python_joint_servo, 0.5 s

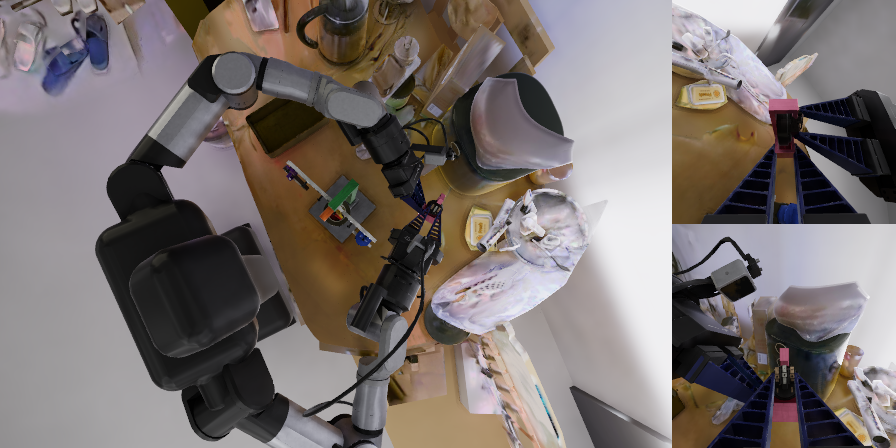R joints -41 -63 35 -123 -22 31 -42, 522 -77 353, 80 57 -17, 59 -81 2, 23. L joints -86 50 -73 -69 -33 -43 -66, 511 -60 322, 18 -88 -44, -64 -44 63, 19. Camera 281 -58 1347, 3 5 -100, 90 -44 1
right.servo_j([-0.718, -1.100, 0.607, -2.154, -0.388, 0.547, -0.740])
right.gripper.move(0.023)
left.servo_j([-1.510, 0.871, -1.273, -1.202, -0.579, -0.749, -1.158])
left.gripper.move(0.019)

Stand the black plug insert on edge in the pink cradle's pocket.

right.servo_j([-0.674, -1.108, 0.599, -2.168, -0.368, 0.530, -0.737])
right.gripper.move(0.000)
left.servo_j([-1.510, 0.870, -1.272, -1.204, -0.578, -0.749, -1.158])
left.gripper.move(0.000)
